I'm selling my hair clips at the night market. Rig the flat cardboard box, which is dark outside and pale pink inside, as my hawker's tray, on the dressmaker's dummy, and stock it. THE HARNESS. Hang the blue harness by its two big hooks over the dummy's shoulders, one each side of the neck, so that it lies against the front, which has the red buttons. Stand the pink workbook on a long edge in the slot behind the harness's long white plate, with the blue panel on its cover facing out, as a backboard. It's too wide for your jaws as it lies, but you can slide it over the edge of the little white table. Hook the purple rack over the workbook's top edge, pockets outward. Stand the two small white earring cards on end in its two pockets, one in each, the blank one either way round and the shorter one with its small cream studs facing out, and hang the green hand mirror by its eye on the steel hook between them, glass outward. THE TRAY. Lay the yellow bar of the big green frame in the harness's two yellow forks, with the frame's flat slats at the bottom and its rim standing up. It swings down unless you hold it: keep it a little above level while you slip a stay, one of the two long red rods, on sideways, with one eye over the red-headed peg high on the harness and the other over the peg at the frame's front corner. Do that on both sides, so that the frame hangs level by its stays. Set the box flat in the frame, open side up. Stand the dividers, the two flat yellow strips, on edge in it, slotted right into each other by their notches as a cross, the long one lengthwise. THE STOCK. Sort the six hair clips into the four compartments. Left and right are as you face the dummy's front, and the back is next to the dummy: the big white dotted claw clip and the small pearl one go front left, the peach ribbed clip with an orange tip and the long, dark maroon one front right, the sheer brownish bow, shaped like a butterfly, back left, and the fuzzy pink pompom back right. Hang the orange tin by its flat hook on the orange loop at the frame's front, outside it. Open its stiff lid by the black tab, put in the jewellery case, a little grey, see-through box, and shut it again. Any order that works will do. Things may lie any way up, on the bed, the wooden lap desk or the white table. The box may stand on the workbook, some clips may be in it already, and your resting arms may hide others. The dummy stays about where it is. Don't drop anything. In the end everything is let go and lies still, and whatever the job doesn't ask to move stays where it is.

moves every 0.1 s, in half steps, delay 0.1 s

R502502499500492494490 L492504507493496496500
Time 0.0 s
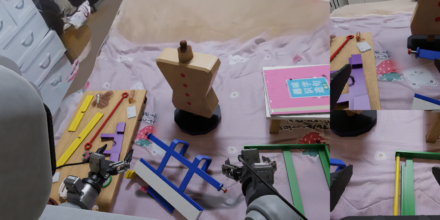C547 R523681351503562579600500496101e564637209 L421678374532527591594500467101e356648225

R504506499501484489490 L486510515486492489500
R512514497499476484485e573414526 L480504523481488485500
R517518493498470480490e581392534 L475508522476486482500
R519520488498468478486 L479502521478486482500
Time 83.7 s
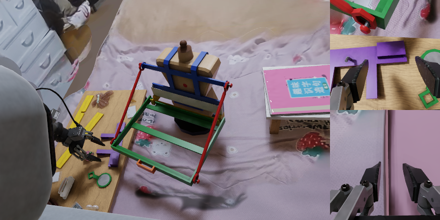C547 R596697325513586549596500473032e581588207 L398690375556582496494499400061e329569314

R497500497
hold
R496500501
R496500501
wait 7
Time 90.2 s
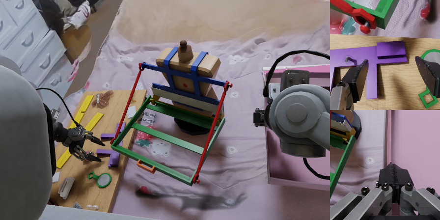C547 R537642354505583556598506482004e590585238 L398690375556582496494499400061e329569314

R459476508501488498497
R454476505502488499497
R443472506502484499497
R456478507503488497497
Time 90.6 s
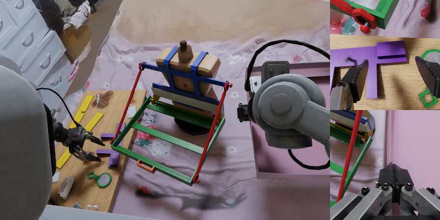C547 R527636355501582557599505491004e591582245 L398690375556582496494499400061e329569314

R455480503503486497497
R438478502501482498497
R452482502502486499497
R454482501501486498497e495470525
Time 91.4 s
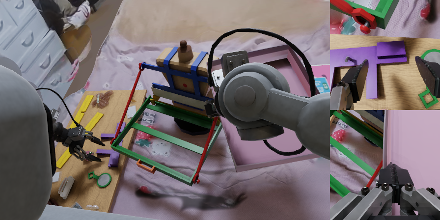C547 R508628357492581558599502511004e589573258 L398690375556582496494499400061e329569314

R451490496501484498497
R453492495501484498497
R436490494501480498497e483456534
R451492496501484498497e484458524
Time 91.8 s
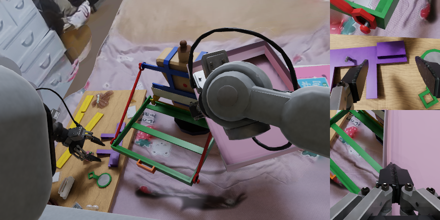C547 R497626356486580558597501523004e587569264 L398690375556582496494499400061e329569314

R457496496501484496497
R439498493501480496497
R454498493499484498497
R454500493499484498497e480464523
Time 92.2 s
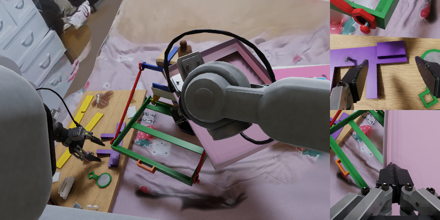C547 R486625355480580556594498535004e584562271 L398690375556582496494499400061e329569314

R439504491499480496497e470452534
R456502492499484496497
R457506494499484498497
R441510490499480496497
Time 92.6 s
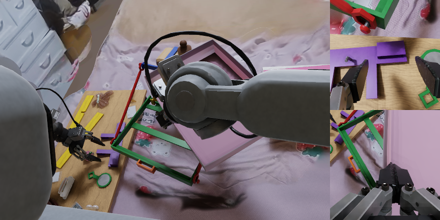C547 R476625354475581553589497546004e580555276 L398690375556582496494499400061e329569314

R455512488497484497497e472462525
R456512492498484499497e471458521
R446516493499480496497
R460514491497484497497
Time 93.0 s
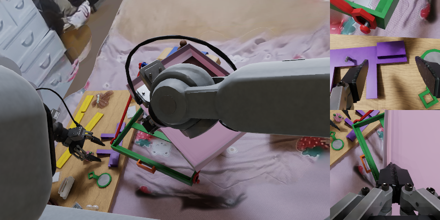C547 R465627352470582549582496558004e574549282 L398690375556582496494499400061e329569314

R459520489495484497497
R443526490496480499497e456466536
R457522488496484499497e460458520
R467524495497486497497
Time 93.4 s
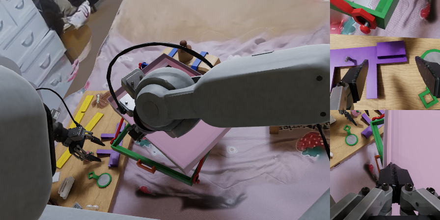C547 R455631349465583542573496568004e567545289 L398690375556582496494499400061e329569314

R450532492495480497497
R461528489496486499497e460478528
R464530492496486499497e457472523
R458538492495480497497
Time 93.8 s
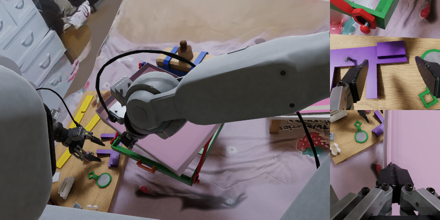C547 R446636348461585536564497577004e559541296 L398690375556582496494499400061e329569314

R469532493493488498497
R469536493493488498497e459486529
R455546490494482500497e444484537
R474534495496488499497
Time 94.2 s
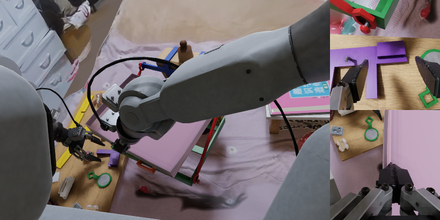C547 R438643346458586529555499583004e552539301 L398690375556582496494499400061e329569314

R501536512
R510542520498498499497e484502515
R511546516e477498515
R511534517
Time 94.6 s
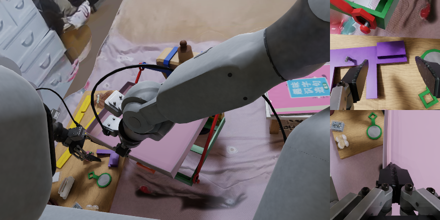C547 R437650348457587525551501586004e547539306 L398690375556582496494499400061e329569314

R509526516
R507524508
R506520507
R506518505e488496503
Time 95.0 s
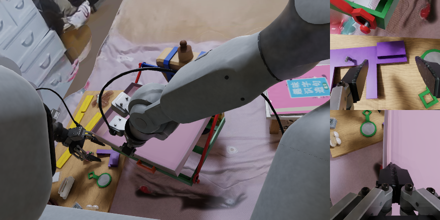C547 R439654351458587526552500586004e546540307 L398690375556582496494499400061e329569314

R504516505e488494503
R506514507
R506514507
R503514503
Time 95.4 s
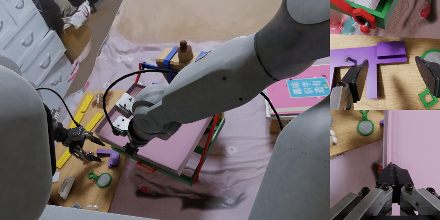C547 R440657353458587526552500586004e545540308 L398690375556582496494499400061e329569314

R502510499
R499504498
R499504496
R499504496
R499504496
R499504496
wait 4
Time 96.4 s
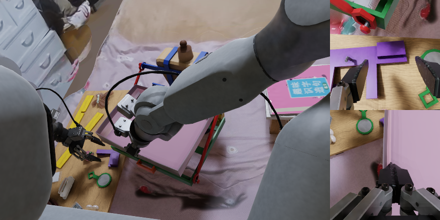C547 R440658353457587525552501586004e545541309 L398690375556582496494499400061e329569314

hold
R502506506496498501497
R505512511494498502497
R511524522
R512530519
R511534517
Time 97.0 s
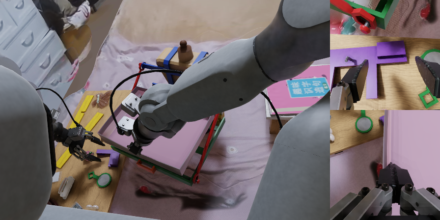C547 R441662355456587522551503586004e545543311 L398690375556582496494499400061e329569314

R511534517
R509534516
R508536514
R505534509
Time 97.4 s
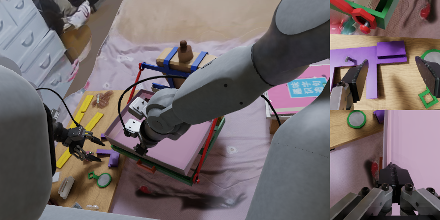C547 R443669358456587522551503586004e544547314 L398690375556582496494499400061e329569314

R503530503
R501524502e507528510
R501514504e512524505
R503512503
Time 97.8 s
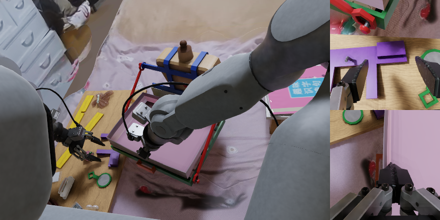C547 R443674358456587523551503586004e544552316 L398690375556582496494499400061e329569314

R504514499
R502516499
R501516502
R501516502
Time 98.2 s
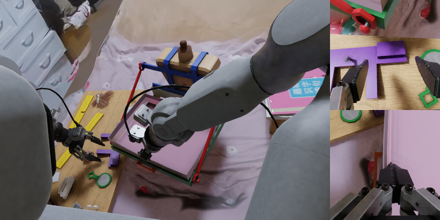C547 R443677358456587522551503586004e545555317 L398690375556582496494499400061e329569314

R502510501e509518503
R501504502e511514501
hold
hold
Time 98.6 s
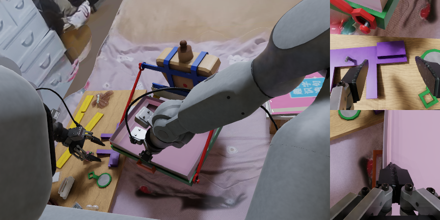C547 R444678358457587522551503586004e546557318 L398690375556582496494499400061e329569314

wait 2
R500498500500500500514
R500500500500500500510
R502500499500500500508
hold
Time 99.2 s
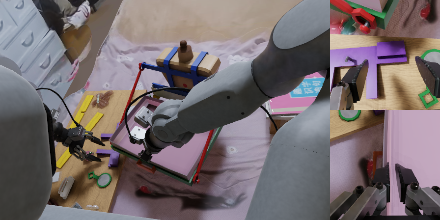C547 R443678358456587522551503586013e546557317 L398690375556582496494499400061e329569314

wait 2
R512478492
R525454486
R528448483506494498500
R525454478509484495500
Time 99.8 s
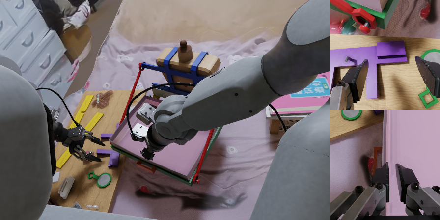C547 R447671357456587523550502587013e550552313 L398690375556582496494499400061e329569314

R527470471514476490500
R528478475517472489500
R533486469515468487505
R536488475517468487505e499454467
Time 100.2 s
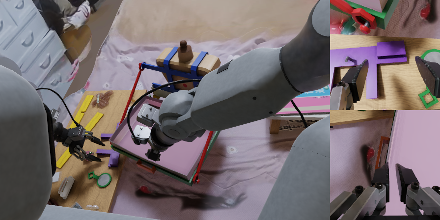C547 R453666351458588524530488595014e553545306 L398690375556582496494499400061e329569314

R541490477516470485506e496454466
R546492474514470483500
R550492479514470483500
R555494482514470483500
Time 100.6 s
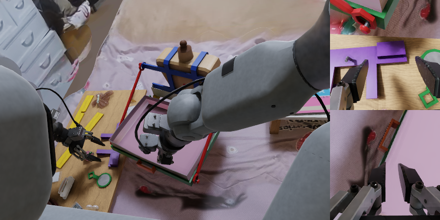C547 R460665348462589525509476597020e553538300 L398690375556582496494499400061e329569314

R558496483513470481500
R561498486513470481500
R562498492511470482500
R567498495511472480500
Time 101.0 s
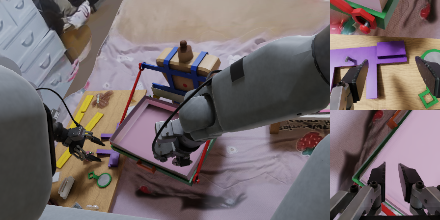C547 R472664345467591526482467593020e554532293 L398690375556582496494499400061e329569314

R569496500511472480505
R569496500509472481505
R573496508509472481500
R575496513511470480500
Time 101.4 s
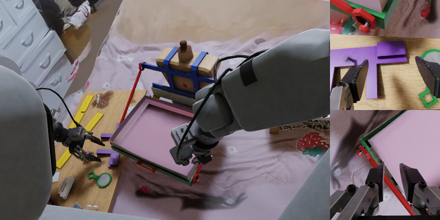C547 R485664344474593526457465583024e553527287 L398690375556582496494499400061e329569314

R575496520508472479500
R575498520506472479500
R546498515505484488500
R546498515504486486500
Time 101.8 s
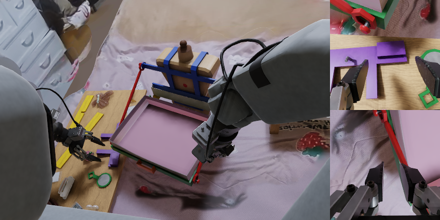C547 R499663347482595527436468570025e552524283 L398690375556582496494499400061e329569314

R560498520505474482500
R547496519504484486500e502498493
R548498521504486486505
R558498527504476484505
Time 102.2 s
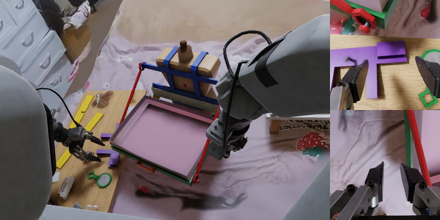C547 R509663350488595527424473559025e552523282 L398690375556582496494499400061e329569314

R546498520503484489500
R547498526502484487500
R557500529503476482500
R547500526502484487500
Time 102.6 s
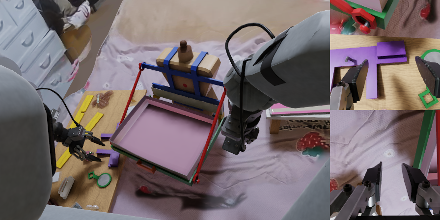C547 R520663356495596528411482543029e551523283 L398690375556582496494499400061e329569314

R545502524500484487500
R556502534503476482500
R546502528502484487500
R544502529500484487500
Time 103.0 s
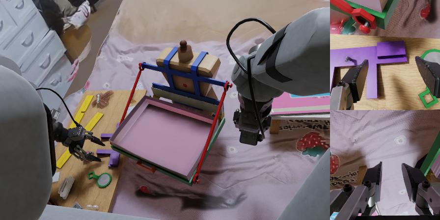C547 R529663360500596529406490532029e550523284 L398690375556582496494499400061e329569314

R555502538501476483500
R547500532502484487500
R545502533502484487500
R552502541501476483500
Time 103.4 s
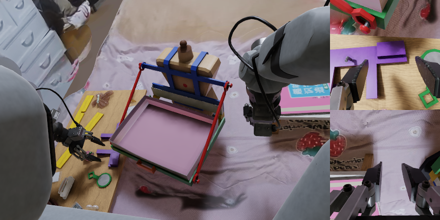C547 R539663367506595530401501515029e550525288 L398690375556582496494499400061e329569314

R544502535500482485500
R542502538502484485505
R549504544501478483505
R542504538500482487500
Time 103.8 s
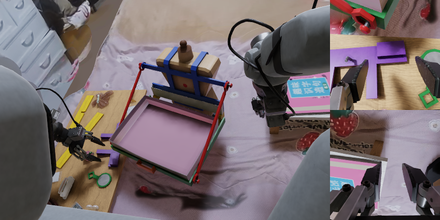C547 R548664376512594532401513499033e549527292 L398690375556582496494499400061e329569314

R544502541502484487500
R548502548501478483500e479508529
R541502540502482485500e477506528
R544502543502482485500
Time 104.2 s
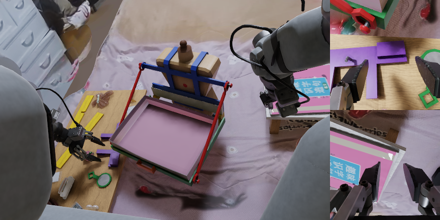C547 R555664383517592535403522487034e547529296 L398690375556582496494499400061e329569314

R546504551502478485500
R543502546502482487500
R541502546502482485500
R543504554501480483500e483522534
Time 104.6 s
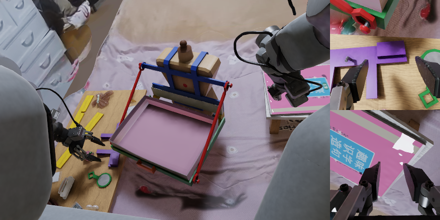C547 R564664392521590539409533473034e545532301 L398690375556582496494499400061e329569314

R538504549502482485500
R541504548502482485500
R543504554501478483500
R539504549500482485500
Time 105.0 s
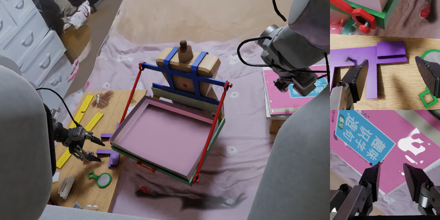C547 R571665403525587543419543460034e543536307 L398690375556582496494499400061e329569314

R538504549500482485500
R542504558501478483500e505538525
R538506549500482485500e510536520
R538508549500482485500
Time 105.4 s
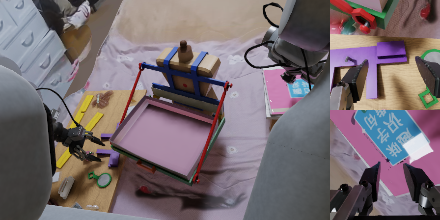C547 R579666413528584547431552449034e542543312 L398690375556582496494499400061e329569314

R540506557499478484500
R536508546500482485500
R539508547499482484500
R543510554496478480500
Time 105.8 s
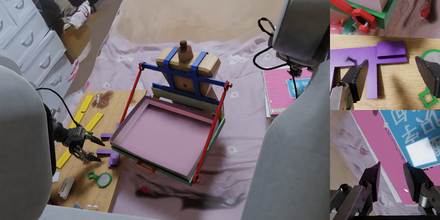C547 R586668423530581551445558440034e541550317 L398690375556582496494499400061e329569314

R538508545497484484500
R538508545497484482500e504552520
R538510549494480479500e502560520
R530510543497486484500
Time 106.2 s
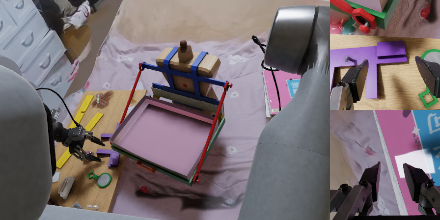C547 R594670432533579552463562431034e540560322 L398690375556582496494499400061e329569314

R523506537498488486500
R520506532496486487500
R519506530497488488500
R516504525497492490500
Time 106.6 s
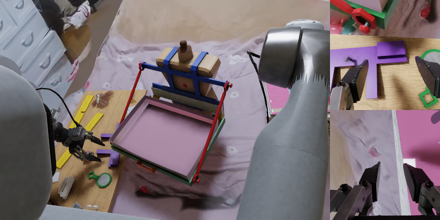C547 R599672439535577553476563426034e539570325 L398690375556582496494499400061e329569314

R510502518498494492500
R505500515498494492500
R503502516498494492500
R501504516496494495500e503528503
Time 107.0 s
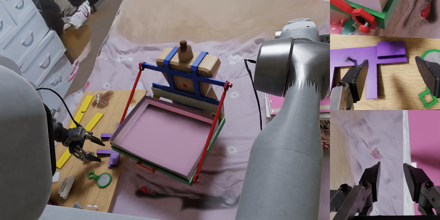C547 R601672442537576554483562424034e538576327 L398690375556582496494499400061e329569314

R503504516496494495500e504528501
R501500518499496496500
R499500511
R497500505
